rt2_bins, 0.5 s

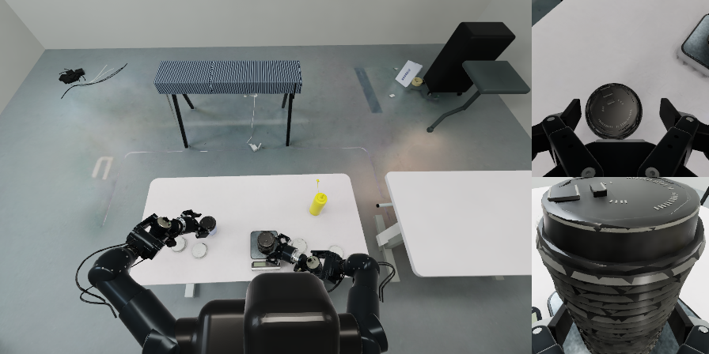R 348 -13 66, 45 78 -44, 87 -50 0, 87. L 434 273 162, 38 -46 -80, -77 -64 0, 87. Camera 56 4 1252, 49 -1 -87, -2 -100 1

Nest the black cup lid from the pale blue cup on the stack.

0 128 128 127 129 128 128 27 133 132 115 131 128 129 0
